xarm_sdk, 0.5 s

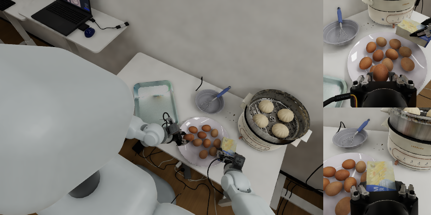R 469 -323 96, 69 16 -71, 21 -98 -1, 72. L 421 -110 91, 51 -39 -76, -62 -79 -1, 40. Camera 31 -186 1071, 42 26 -87, 53 -85 0
right.set_servo_cartesian([469.4, -323.4, 96.0, -179.0, -44.9, 11.6])
right.set_gripper_position(678)
left.set_servo_cartesian([421.4, -110.0, 90.7, -179.4, -40.1, -38.6])
left.set_gripper_position(379)

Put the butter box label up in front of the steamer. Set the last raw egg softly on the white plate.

right.set_servo_cartesian([455.6, -449.1, 67.3, -180.2, -45.1, 5.2])
right.set_gripper_position(577)
left.set_servo_cartesian([399.7, -173.8, 53.5, -179.6, -40.1, -34.6])
left.set_gripper_position(284)
